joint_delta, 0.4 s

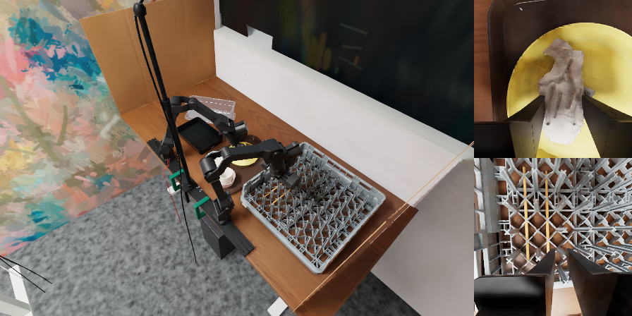R joints -21 79 68 -62 0 -21, 273 -353 179, 28 -10 -95, -2 -99 10, 13. L joints -37 109 65 -25 -10 -24, 346 24 39, 40 -8 -91, -19 -98 0, 34. Camera -325 -743 1100, 43 51 -75, 76 -65 0

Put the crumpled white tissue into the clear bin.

R500500500500500500499 L523425549381509523466
